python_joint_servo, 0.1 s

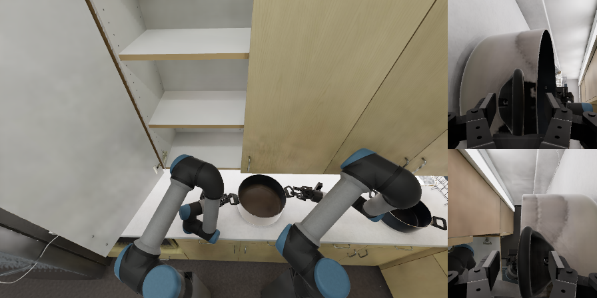R joints -234 -35 102 -67 -35 -91, 483 -374 139, 32 95 1, 0 1 -100, 50. L joints -209 -20 127 -266 -125 -72, 445 42 143, 40 -87 -30, 3 -31 95, 50. Camera -83 62 1161, 68 0 -73, -3 -100 -2
right.servo_j([-4.077, -0.612, 1.789, -1.161, -0.605, -1.583])
right.gripper.move(0.050)
left.servo_j([-3.641, -0.348, 2.218, -4.642, -2.179, -1.250])
left.gripper.move(0.050)

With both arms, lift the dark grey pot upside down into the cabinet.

right.servo_j([-4.067, -0.619, 1.795, -1.164, -0.599, -1.585])
right.gripper.move(0.046)
left.servo_j([-3.648, -0.345, 2.211, -4.637, -2.173, -1.253])
left.gripper.move(0.046)
